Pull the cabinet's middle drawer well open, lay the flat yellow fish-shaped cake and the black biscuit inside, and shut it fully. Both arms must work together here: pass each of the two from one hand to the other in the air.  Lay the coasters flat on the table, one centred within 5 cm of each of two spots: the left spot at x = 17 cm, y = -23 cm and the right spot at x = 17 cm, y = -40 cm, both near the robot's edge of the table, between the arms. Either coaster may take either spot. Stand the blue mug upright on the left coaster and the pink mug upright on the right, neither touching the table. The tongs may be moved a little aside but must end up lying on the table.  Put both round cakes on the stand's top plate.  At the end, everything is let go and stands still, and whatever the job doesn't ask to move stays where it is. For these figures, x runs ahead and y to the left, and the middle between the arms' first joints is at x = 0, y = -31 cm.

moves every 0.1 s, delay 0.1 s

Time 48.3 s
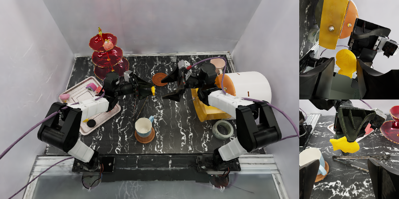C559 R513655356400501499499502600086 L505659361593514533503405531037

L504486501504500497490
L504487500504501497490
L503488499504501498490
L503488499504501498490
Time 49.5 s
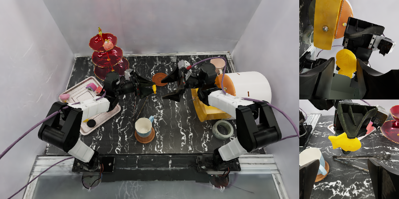C559 R513655356400501499499503600086 L506656361594509534499404528037

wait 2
R489499500
R481499500
R475498500
R477498501
R479498503
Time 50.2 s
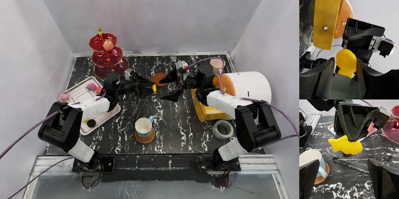C559 R510655355400501498498503600086 L506656361594509534499404528037

R482498505
R482498504
R483498503
R484498503
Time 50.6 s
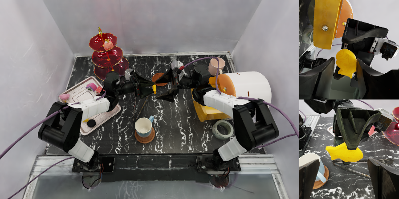C559 R506655355400501499499503600086 L506656361594509533499404528037

R485498503
R484498503
R485498503
R488497502
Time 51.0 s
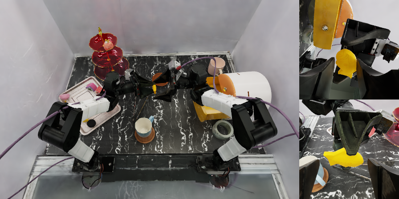C559 R503656355400502499499504600086 L506656361594509533499404528037

R491497502
R493497502
R493497502
R493497501502500500460
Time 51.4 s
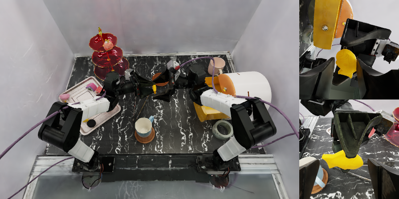C559 R502656356400502499500504600086 L506656361594509533499404528037

R494498501502500500460
R496499500501500500460
R497500500501500500460
R498500500501500500460
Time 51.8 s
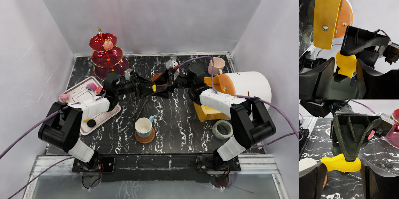C559 R501655356400502500500503600056 L506656361594509534499404528037

R498500500501500500460
hold
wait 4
L501500499500500500526
L501500499500500500526
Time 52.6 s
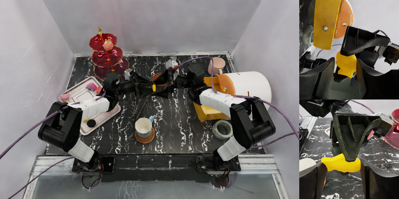C559 R501655356400502500500502600056 L506656361594509534499404528037

L501500499500500500525
R503499501
R505499503
R505499503
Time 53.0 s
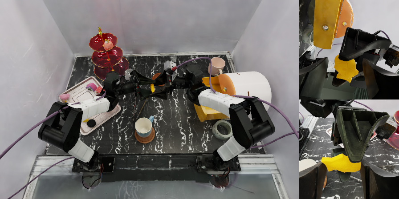C559 R499655355400502498498501600056 L506656361594509533499404528062

R504499502
R503498501
R503499501
R508498501 L487500501
R512498500 L475500501
R524498500500500495490 L464505498499499504505
R533497498500499490490 L457512494498500508505
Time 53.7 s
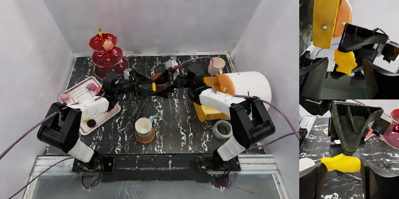C559 R502656357400502501501501600056 L504654361594508534499404527062

R541497496501499484490 L457523487495501515500
R545495494503498480490 L459531482493502519500
R536503489500497482490 L470532483492503518500
R538514484497496479490 L469532483491503519500
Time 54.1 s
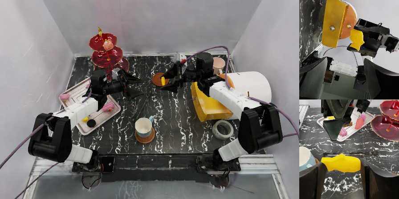C559 R513651362401514506505495600056 L491656360591519538508405529066

R543518482495496477490 L467531483491503520500
R537517484494497480490 L469526484492502517500
R540521485494498478490 L466526482492502518500
R543523484493498476490 L465528480492502520500
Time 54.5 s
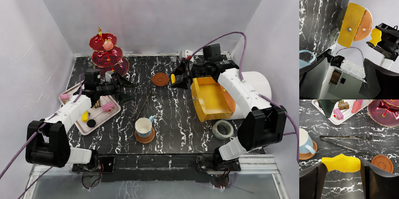C559 R525650363406532507505491599056 L482662358586536536524409535066

R537519485493497480490 L468526484493501518500
R540514486495498479490 L465527484493501520500
R542514485494498478490 L463528482492501521500
R535511486495498482490 L467524484493501518500
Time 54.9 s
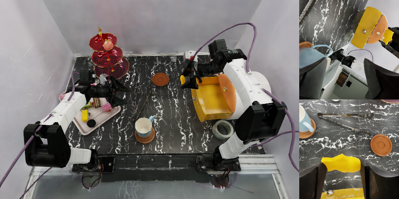C559 R537653363414551508504491600056 L473667354578552534538417540066

R538509489495498481490 L464525484492501519500
R541510488495498479490 L462528482491501521500
R535508489495498482490 L466524484492501518500
R538508490495499480490 L463527484491500520500
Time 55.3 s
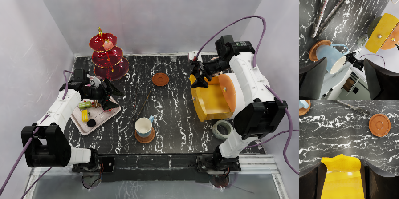C559 R549653365426566510503488599056 L463672352567566533552426543066

R539508489495499479490 L460529482489500521500
R532508491495499482490 L466525485490500518500
R533508491497500481490 L462525485490500519500
R533509491498500480490 L460527483489500520500
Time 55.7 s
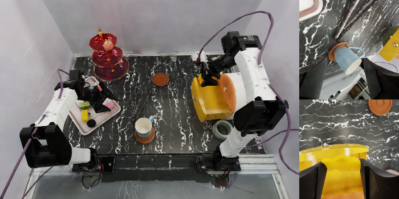C559 R560654365440579512502486599056 L453677349554579531563438548066

R527507492498500483490 L465524485490500517500
R531506494499500482490 L462525484490500519500
R534506495499500481490 L460525483490500520500
R530506494498500484490 L465522485490500517500
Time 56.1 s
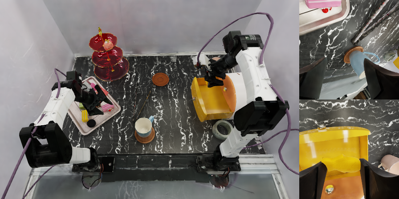C559 R569656366455588514500484599056 L444682346539588527571452551066

R524515493497500484490 L461524483489500518500
R518523493496500484490 L459526481488500520500
R512524493495500487490 L464523482489500517500
R507516494497500491490 L465524481489499517500
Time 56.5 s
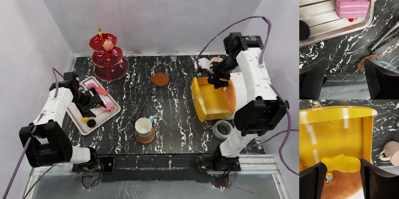C559 R577660365469594512500487599056 L434686344523594524577467554066

R500505495499499496490 L468524480488499515500
R497502494 L469525479488499515500
R496502491 L472524481489500513500
R495502491 L476522482490500511500
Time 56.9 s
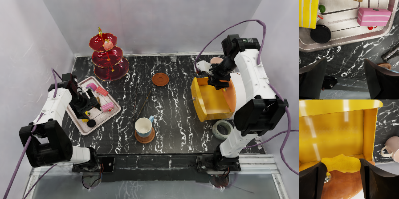C559 R579662366475596513499487599056 L426690342509597520580481557066

R494502491 L479519484491500509500
R495502491 L482518486491500508500
R496501493 L484517486491500507500
R498499496 L485517486491500506500
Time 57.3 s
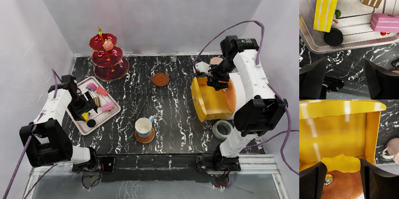C559 R578663365475596511498488599056 L421692341500598518581489557066

R499498498 L486517485492500506500
L486516486492499505500
L489515486492500504500
L491513488493500503500
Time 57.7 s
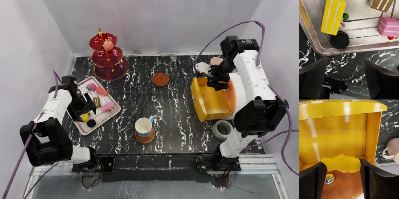C559 R578662364475596512498487599056 L418694340496599516581494558066

L494512488493500502500
L495512488493500501500
L496512487493500501500
L496512487493500501500
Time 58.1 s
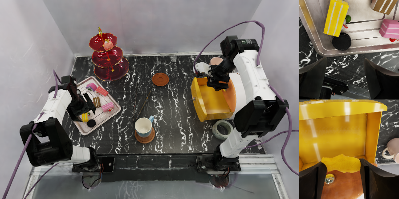C559 R578662364475596512498488599056 L417694340494599516581496558066

L497510489493500500500
L498506493495500500500
L499502496
L500500497
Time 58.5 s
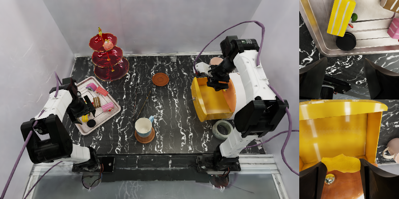C559 R578662364475596511498488599056 L416697337494599511581499558066

L501499497
L501499498
hold
hold
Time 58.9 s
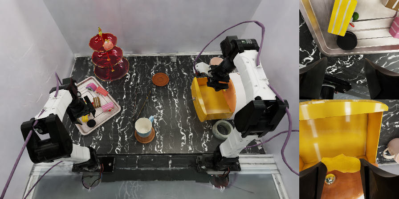C559 R578662364475596511498488599056 L416697337494599510582500558066

hold
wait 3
R500514501496499497490 L500513502
R500528500491498493490 L499528503
R501542500489497492490 L499536503
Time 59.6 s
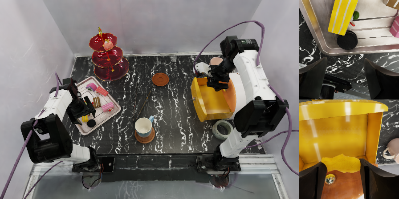C559 R578663364475596511498488599055 L416698336494599509582500558066

R504555501488498491490 L499539504
R507551503490499491490 L498528509504500501500
R508544507495500493490 L497522511505500501500
R507538509499500495490 L498519511505500501500
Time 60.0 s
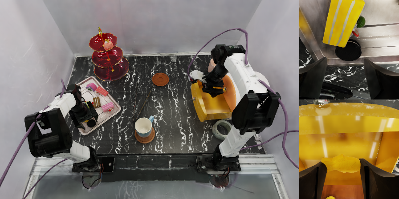C559 R577675362480598498494501600055 L417708335494600506582501558066

R507535507500500496490 L498514509504500501500
R506531507501500496490 L499510506
R506521508501500497490 L499505505
R505514507501501497490 L500504504
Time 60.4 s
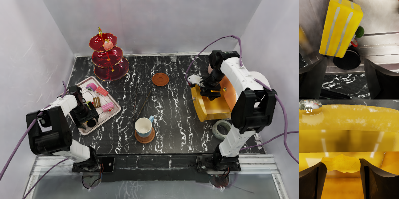C559 R577683362481598497494502600055 L416712336494599509582500558066

R505510505501501497514 L500504503501500500460
R505510503500500497514 L500504502501500500460
R505510501499500497513 L500503501500500500460
R505509501499500497500 L500503500500500500460
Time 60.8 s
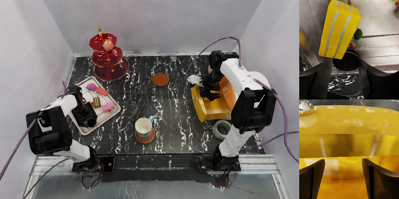C559 R577684364481598499495500600067 L416712337494599510582499558046

R505508501 L500503500500500500460
R503506501 L500503500500500500460
R502505500 L500503500
R501503500 L500503500
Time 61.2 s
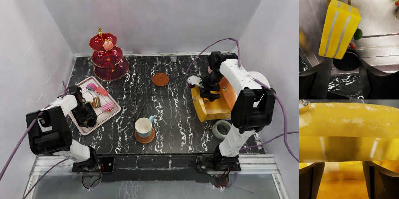C559 R578686364484599499495500600068 L416712337494599510582499558046

L500503501
R500486500 L500503500
R500472499 L500503500
R500459500504501503500 L500491500
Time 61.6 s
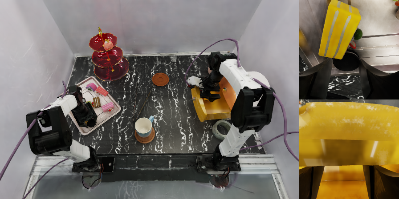C559 R578686364484599498495501600068 L416712337494599510582499558046

R499452499507502506500 L500479500
R499458495508502508500 L503465501
R498459493510502510500 L506451503
R499462494511502509500 L507451505
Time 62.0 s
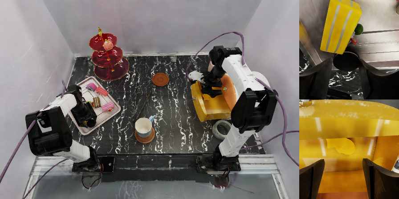C559 R578677365482598502495497600068 L416708337494599509582500558046

R498464496509501507500 L519458503503502492490
R497467498506500505500 L533467501503504484490
R496463498504500509508 L544471503504506478490
R495459497502499514508 L552469508507507475490
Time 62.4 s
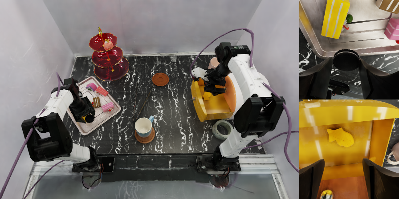C559 R578670365478597509497490599069 L419698338498599512582495557046

R495465496501499514506 L546472509507506479490
R482475493498498517500 L547471510508506478490
R468484489496497520500 L549470511508506477490
R466487490497497519500 L543472511508505479490
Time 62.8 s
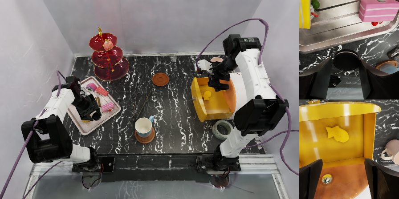C559 R577661365468594512500488599075 L430694340517597515583478551046

R466486492498497522500 L547469512509505477490
R464486494499497524500 L549467513509505476490
R468487495499498522500 L544469512509505479490
R465488495499498524500 L546466515510506477490
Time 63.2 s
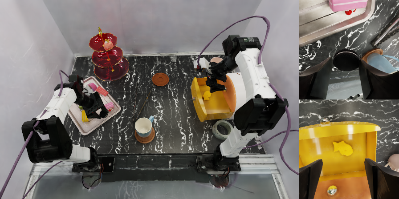C559 R569660364453588508500491600075 L441690342534592518580462546046

R462490493498498526500 L548465516511506476490
R465492493498498523500 L543466515510505478490
R461490495500499525500 L547464516511506477490
R456486496501499526500 L549462516511506475490
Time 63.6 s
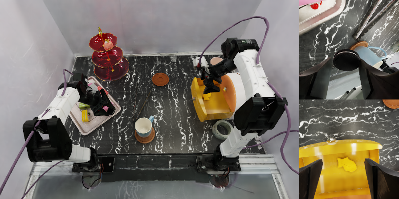C559 R561660362438579504500495600075 L451686344549585520574447540046

R459485496502499524500 L543465515510505477490
R456480496503499525500 L546463515511506476490
R454477496504500527500 L547463514510506474490
R460477496504500525500 L543467511509506477490
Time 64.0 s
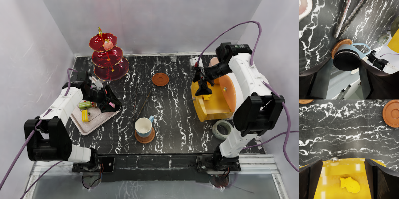C559 R551663361426567501501499600075 L461680348563574524566433534046

R457476496504499526500 L545467509508507475490
R456475498504499528500 L547467509508508474490
R461477497504499525500 L542469507507508477490
R459475497504499526500 L544468507507508476490
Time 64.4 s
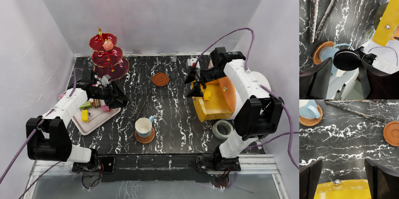C559 R541663359415552500501501600075 L472675351576560526554420526046

R457472498504499528500 L545467508507509474490
R462472499504499526500 L539470506507508477490
R460470499505498527500 L542468507507509476490
R459468502505498528500 L543464507509509475490
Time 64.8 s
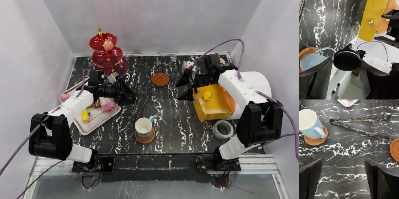C559 R530664357407536501503505600075 L483670354586545525541411520046

R464469500506497525500 L538466506508509477490
R467465501507497524500 L538466504508510478490
R471463501508496522500 L533465504509509479490
R475463500509496520500 L532466502509509480490
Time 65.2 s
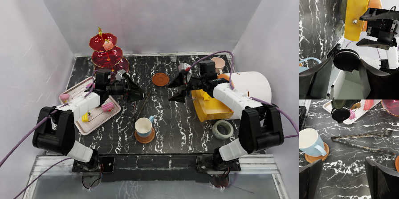C559 R520664357402519502504509600075 L493666358593528524525404515046

R478464498509496518500 L528470499508509483490
R485469498509496513500 L523472497508508485490
R492476499507497508500 L518474496508507487490
R497481499506498505500 L516477495507507489490
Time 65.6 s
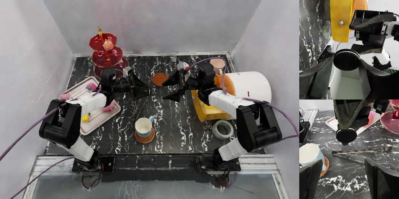C559 R514659357400505502502507600075 L501662360597514521513401510046

R499486498505498503500 L514480494506507491490
R499489498504498502500 L513483494505507492490
R500491497504498502500 L513483494506507492490
R500493498504498501500 L513482495506507492490
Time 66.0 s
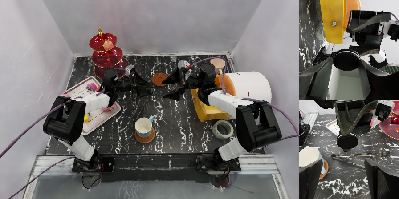C559 R514657357400502501501505600075 L504659361598507520506400507046

R500494498503499501500 L511483494506506493490
R500496499 L508483494506506495490
R500497500 L506483494506505496490
R500497500 L505485494505505497490
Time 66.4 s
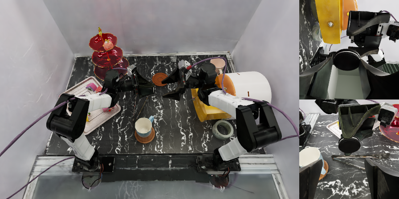C559 R514656356400501500500503600075 L505659361598504519502400507046

R500498500 L505486494505505497490
R500498500 L505486494505505497490
R500498500 L505487495505504497490
R500498500 L503490497504503498490
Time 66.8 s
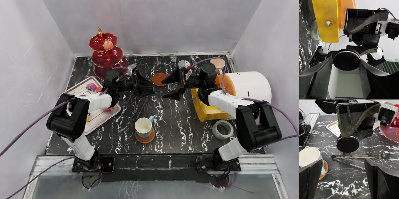C559 R514656356400501500500502600075 L506657360599502517501400505046

L502495499
hold
hold
hold
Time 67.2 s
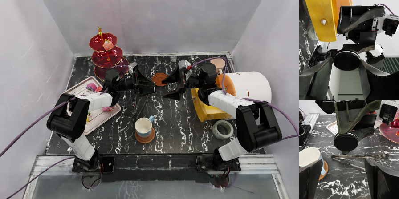C559 R514655356400501500500502600075 L507655359599499514499400501046

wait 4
R489500500
R480499500
R475499501
R481499506
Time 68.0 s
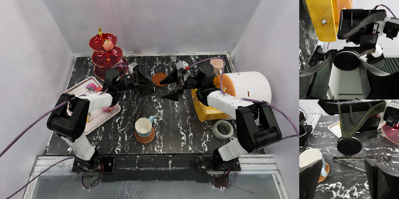C559 R510655354400501497497502600075 L507655359599500514499400501046

R486501510499503500500
R488504512498504499500
R486506511498503499500
R487506510498503499500
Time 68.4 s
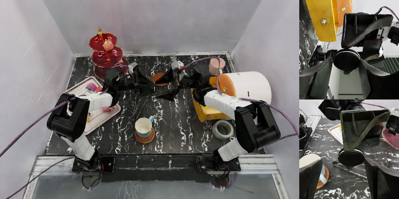C559 R506653354400501497497500600075 L507655359599500514499400501046

R488506509
R489506510498503499500
R489506510
R490505510
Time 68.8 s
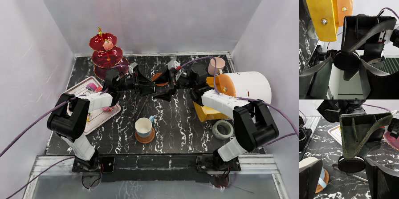C559 R502653354400501498498501600075 L507655359599500514500400502046

R493506509
R496506509
R497506509
R497506508
